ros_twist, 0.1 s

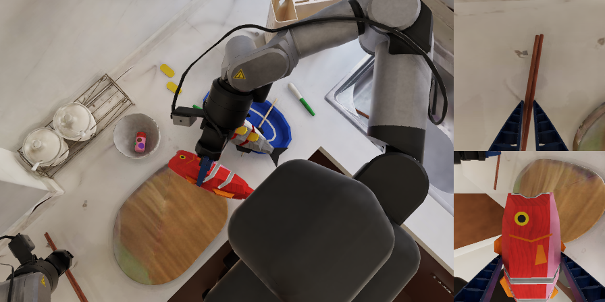R 264 -24 407, -24 66 -71, 26 -66 -70, 77. L 383 411 234, 21 1 -98, 0 -100 -1, 13. Camera 141 30 1240, 15 -15 -98, -70 -71 0

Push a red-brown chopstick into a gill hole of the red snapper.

right_twist: {linear: {x: 0.000, y: 0.000, z: 0.000}, angular: {x: 0.00, y: 0.00, z: 0.00}}
right_gripper: {position: 0.037}
left_twist: {linear: {x: -0.004, y: -0.005, z: -0.110}, angular: {x: 0.00, y: 0.00, z: 0.00}}
left_gripper: {position: 0.006}
